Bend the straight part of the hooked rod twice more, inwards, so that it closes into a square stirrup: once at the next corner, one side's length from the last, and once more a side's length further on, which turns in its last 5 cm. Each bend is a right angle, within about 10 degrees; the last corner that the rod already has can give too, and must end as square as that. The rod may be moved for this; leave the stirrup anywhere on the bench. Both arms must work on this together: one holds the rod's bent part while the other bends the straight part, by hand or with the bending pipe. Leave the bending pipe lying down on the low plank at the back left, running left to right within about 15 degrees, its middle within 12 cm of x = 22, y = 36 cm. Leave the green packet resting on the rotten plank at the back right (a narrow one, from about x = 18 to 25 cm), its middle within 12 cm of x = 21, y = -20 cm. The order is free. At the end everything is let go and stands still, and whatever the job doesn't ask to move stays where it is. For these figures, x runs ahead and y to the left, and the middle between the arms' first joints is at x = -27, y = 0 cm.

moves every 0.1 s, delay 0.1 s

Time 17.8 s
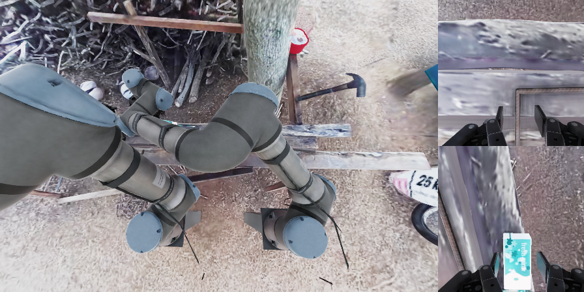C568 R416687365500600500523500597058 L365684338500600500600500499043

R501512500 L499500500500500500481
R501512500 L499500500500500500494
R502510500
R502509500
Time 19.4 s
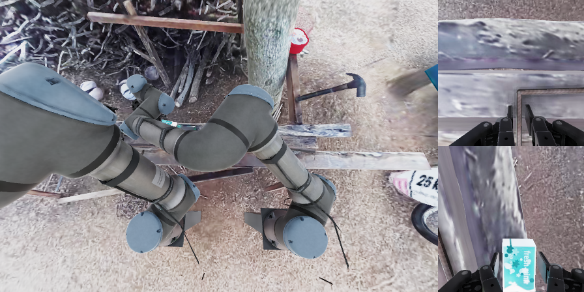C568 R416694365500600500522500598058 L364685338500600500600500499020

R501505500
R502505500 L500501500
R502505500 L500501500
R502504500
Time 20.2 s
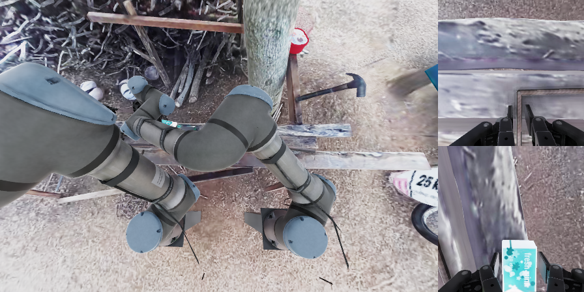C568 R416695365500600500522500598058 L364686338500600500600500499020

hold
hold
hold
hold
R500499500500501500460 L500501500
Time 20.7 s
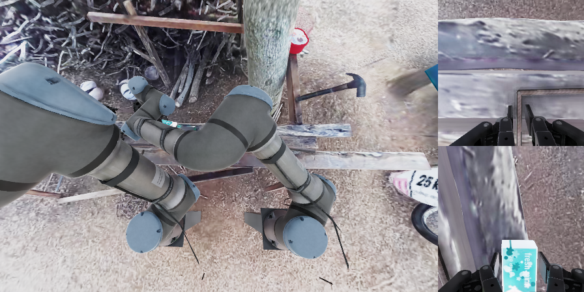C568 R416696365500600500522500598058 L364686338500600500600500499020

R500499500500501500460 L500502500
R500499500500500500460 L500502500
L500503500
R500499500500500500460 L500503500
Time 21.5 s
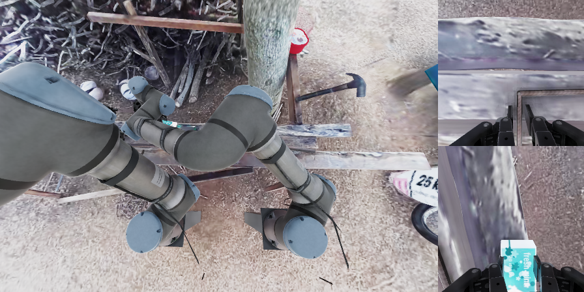C568 R416696365500600500523500597041 L364687338500600500600500499020

R500500500 L500500500
L500500500
hold
hold
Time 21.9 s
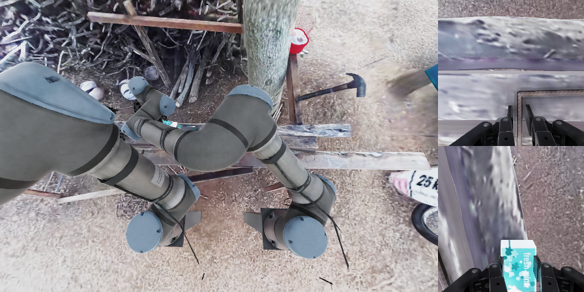C568 R417696365500600500523500597041 L364687338500600500600500499020

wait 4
L500501500
L500500500
hold
hold
hold
R501485502
R501470503
R508452493
R514438483
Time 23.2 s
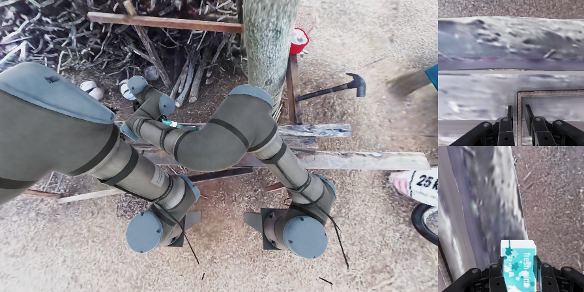C568 R417694365501600500523500597041 L364687338500600500600500499020

R514449483
R512464485
R507479490
R504490495
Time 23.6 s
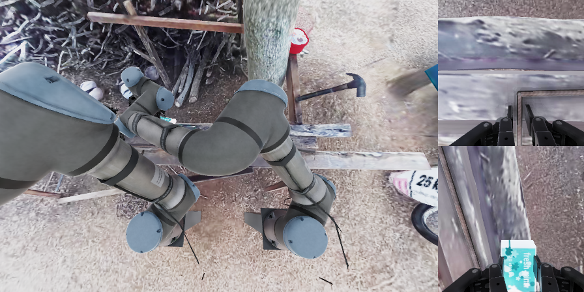C568 R419681361500600500523500597041 L364687338500600500600500499020

R502496498
hold
R499503501
R498504502
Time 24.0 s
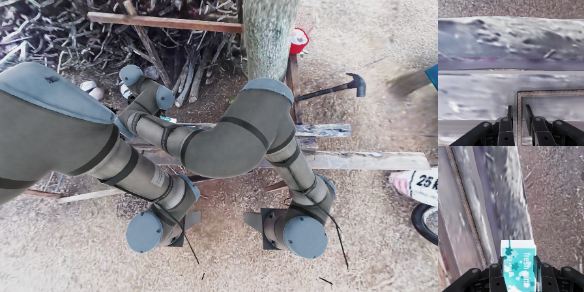C568 R421678360500600500523500597041 L364687338500600500600500499020

R498504502
R498504502
R499503502
R500502501
hold
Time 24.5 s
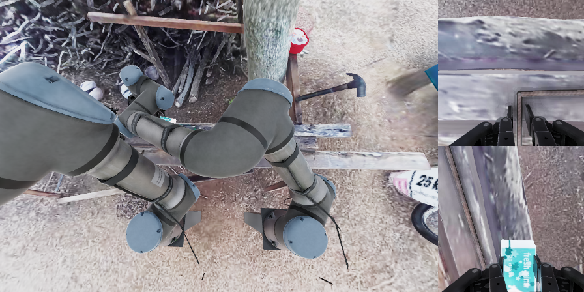C568 R420679360500600500523500597041 L364687338500600500600500499020

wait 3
R508499503
R527498512499499500490
R558497524499498500490
R595494536500496500490
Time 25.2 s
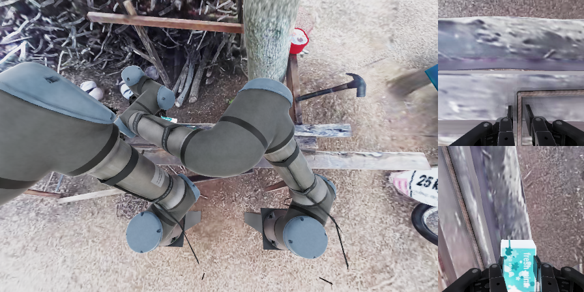C568 R422680362501600500522500597041 L364687338500600500600500499020

R634493543500495500490
R615494534500495500490
R640495531500494500490
R605496519500496500490
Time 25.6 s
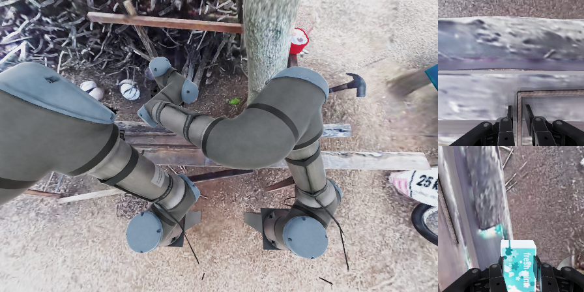C568 R448679371501600500519500598041 L364687338500600500600500499020

R634498514500495500490
R603498508500496501490
R635500500500495501490
R605500497500496501490
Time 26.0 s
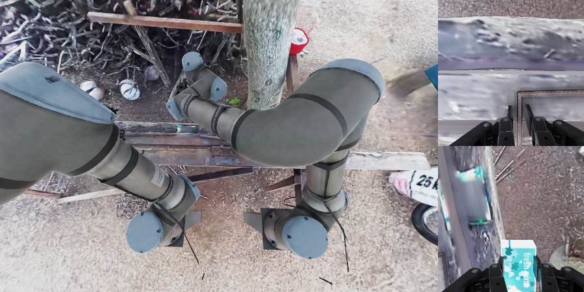C568 R477678375501600500515500599041 L364687338500600500600500499020

R633502486500495500490
R602501486500496500490
R626503473500495500490
R639506460501494500490
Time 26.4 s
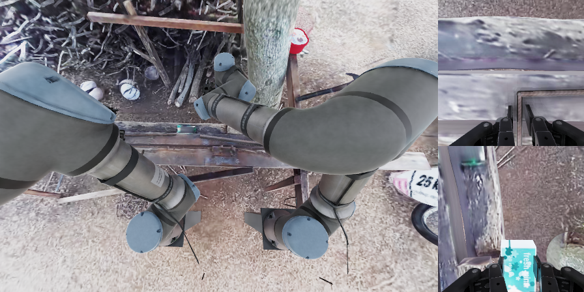C568 R506679373500600500511500599041 L364687338500600500600500499020

R614505464501495500490
R618507453501494500490
R609508448500495500490
R599508447500495500490
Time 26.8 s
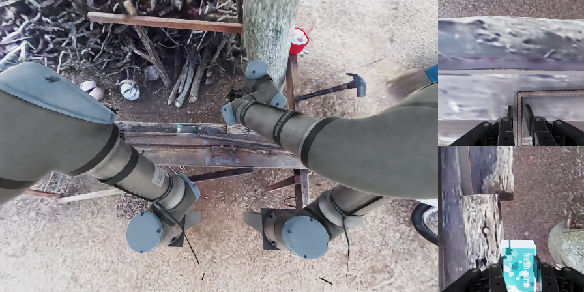C568 R535680364500600500507500600041 L364687338500600500600500499020

R578507454500496500490
R552505467
R530503480
R516501489
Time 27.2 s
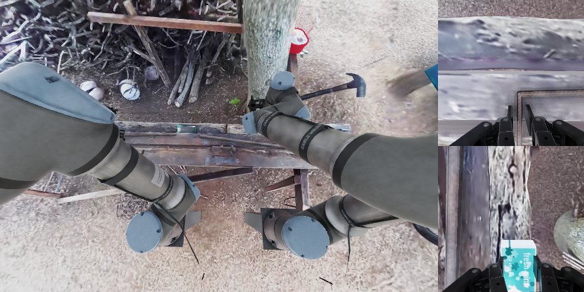C568 R555682353500600500503500600041 L364687338500600500600500499020

R507500495
R503499498
R501499499
hold
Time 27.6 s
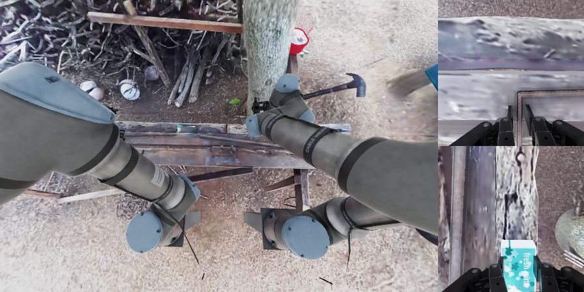C568 R558682351500600500503500600041 L364687338500600500600500499020

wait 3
R500501500
R500502500
R500503500
R500504500
R500505500
R500506500
R500506500
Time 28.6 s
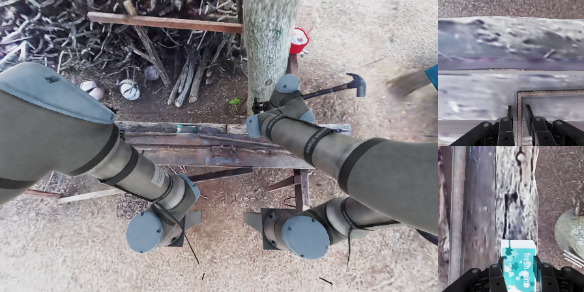C568 R558683351500600500503500600041 L364687338500600500600500499020

R500506499
R500506499
R500506499
R500506499
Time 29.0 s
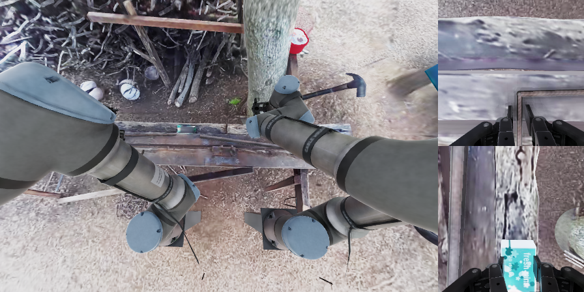C568 R558684351500600500503500600041 L364687338500600500600500499020

R500506500
R500506500
R500506500
R500506499
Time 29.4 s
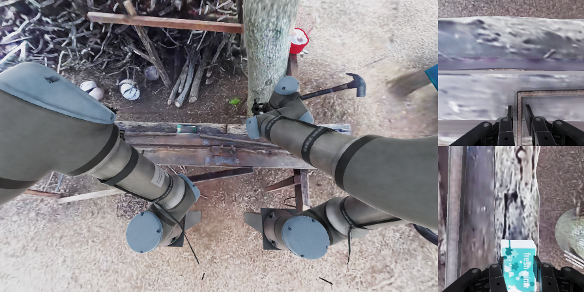C568 R558685351500600500503500600041 L364687338500600500600500499020

R500500500
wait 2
R500499501
hold
R500499501500500500518
R500499501500500500518
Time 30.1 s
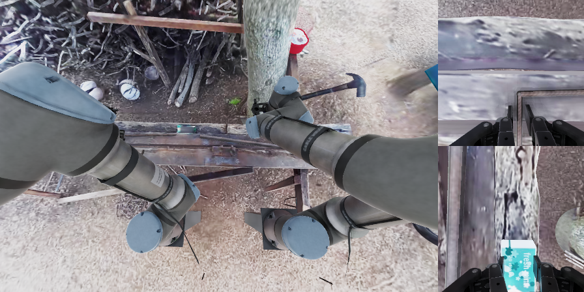C568 R558685351500600500503500600041 L364687338500600500600500499020

R500500500500500500518
R500500500500500500518
R500489500500500500518
R500478500
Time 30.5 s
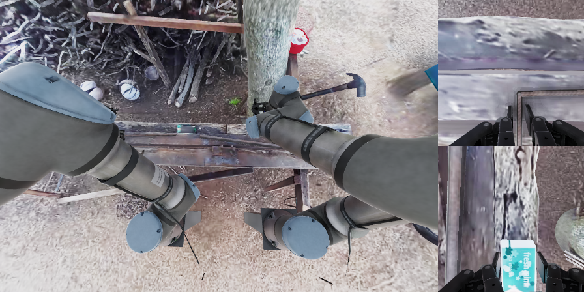C568 R558684352500600500503500600056 L364687338500600500600500499020

R497469494
R494462488
R494470488
R494478491
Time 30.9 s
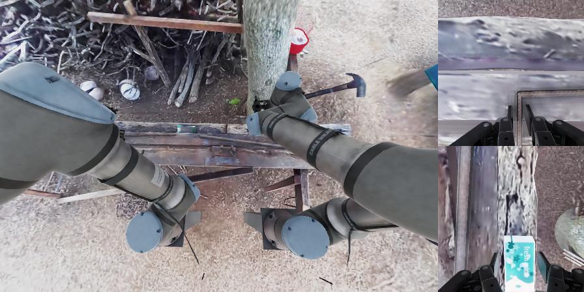C568 R558678351500600500503500600059 L364687338500600500600500499020

R496487494
R497494497
R498497498
R499499499
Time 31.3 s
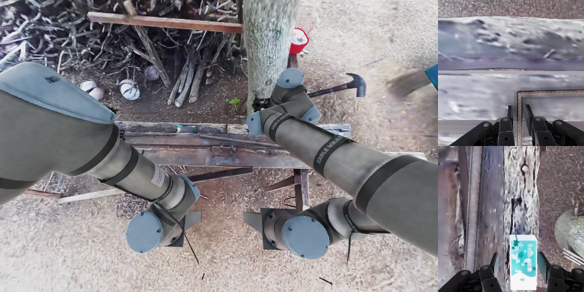C568 R557674349500600500503500600058 L364687338500600500600500499020

hold
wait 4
R493504489500502500500
R481512464500507500500
R471521438500512500500
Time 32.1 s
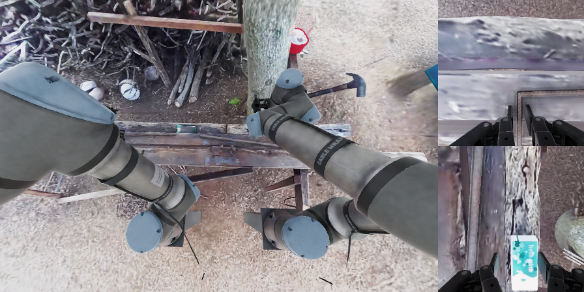C568 R556674348500600500503500600058 L364687338500600500600500499020

R471523432500513500500
R478519445500510500500
R487513463500507500500
R493507480500504500500
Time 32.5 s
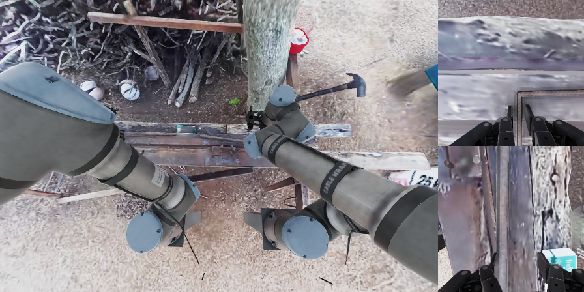C568 R549679334500600500512500599058 L364687338500600500600500499020

R497503490
R498501495
R499501498
hold
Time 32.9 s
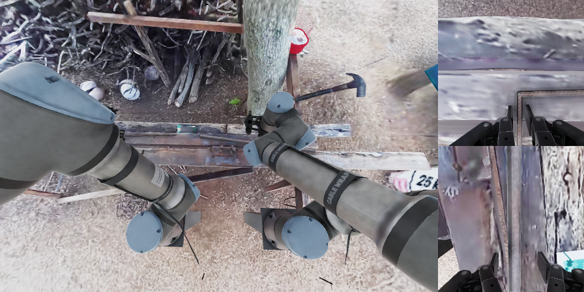C568 R548680330501600500515500599058 L364687338500600500600500499020

hold
hold
hold
R500500498500500500488 L500499500
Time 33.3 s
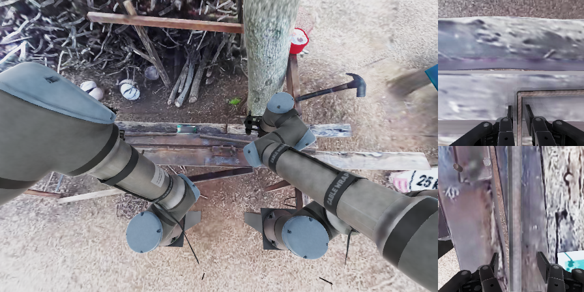C568 R548681330500600500515500599058 L364687338500600500600500499020

R500501496500500500488
R500501496500500500488
R500503496
R500505498500500500494
